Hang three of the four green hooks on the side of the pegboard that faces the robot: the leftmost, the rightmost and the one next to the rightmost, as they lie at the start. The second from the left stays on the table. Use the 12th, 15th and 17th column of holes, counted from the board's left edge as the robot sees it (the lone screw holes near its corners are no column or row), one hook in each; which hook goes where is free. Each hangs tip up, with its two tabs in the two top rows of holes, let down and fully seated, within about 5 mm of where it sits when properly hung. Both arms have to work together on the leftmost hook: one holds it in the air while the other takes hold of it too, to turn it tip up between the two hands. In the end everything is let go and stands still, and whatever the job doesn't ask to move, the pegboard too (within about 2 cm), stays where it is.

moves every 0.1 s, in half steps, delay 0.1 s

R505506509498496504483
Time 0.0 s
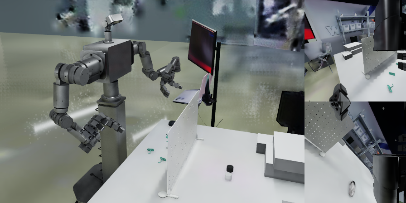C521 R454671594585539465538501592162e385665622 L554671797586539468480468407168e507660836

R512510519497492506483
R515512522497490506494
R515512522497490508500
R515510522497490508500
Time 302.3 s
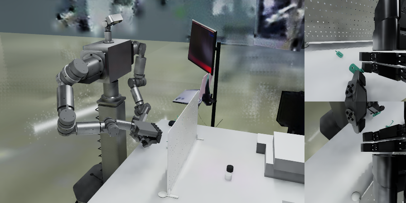C521 R489715652471595508412470538019e398658583 L497741707574565484511464407012e469667808

R509504530500500503500 L495500489503512492500
R508506520 L496500490503510494500
R509504522501498501500 L498498489502508496500
R509506524500498503500 L495498489502510493500
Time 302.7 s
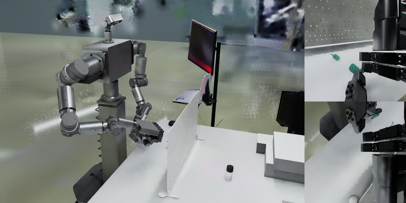C521 R491716657469595509413468537019e400661590 L496740705576562480503466406012e472667806

R510504526 L495498489503512492500
R510504529499498501500 L495498489503510492500
R509506527 L495498486503510492500
R508504520500498503500 L495500489503508494500
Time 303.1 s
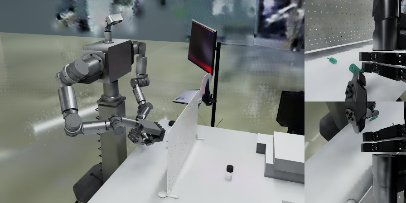C521 R493717663468594507413468537019e403664594 L494740702578558475493468405012e474666805

R508504520 L496498490503508494500
R511506523499498501500 L495498489502510493500
R509506527 L496498487502512493500
R510508526497498503500 L495498489503512492500
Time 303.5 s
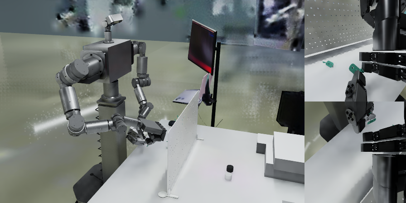C521 R494719667466594506413466536019e406665598 L493740700578555470485470406012e477665803

R509508527 L496498487503512492500
R506504521 L496498490503508494500
R508504520500498503500 L496498490502508493500
R509508524 L493498487502510493500
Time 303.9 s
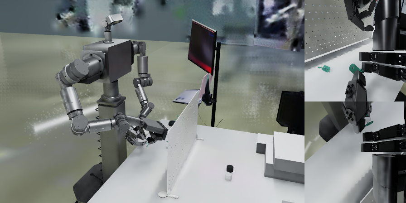C521 R496720672465593505413465535019e409667602 L492740698579552466478473406012e479665801

R510508526499498501500 L495498486502510493500
R509508524498498504500 L496498487503512492500
R510508526 L495498489504512493500
R508506520499498501500 L496498490503508494500
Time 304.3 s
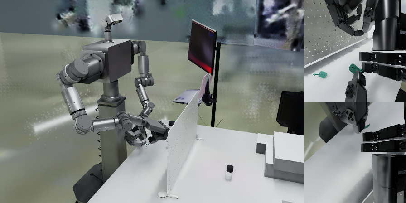C521 R498721676462593504414464535019e413667607 L491740695578548461469477408012e481664798

R506506519 L500498494
R511508523497498503500
R509510524498496504500
R510510526
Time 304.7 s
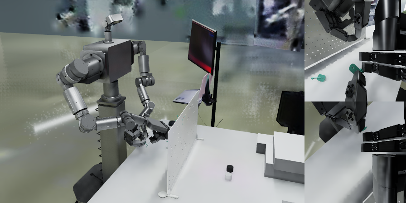C521 R500723682460592502414462534019e417667612 L491739694578547459466478409012e483663797

R509510524497498503500
R505508520
R508508520500498503500
R509512522498498504500
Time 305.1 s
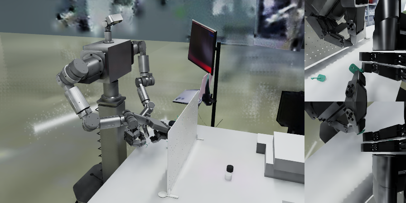C521 R502726686458591500414461533019e421667615 L491739694578547459466478409012e483663797

R509512522
R508510520499496501500
R506510519497496503500
R508508517e510498526
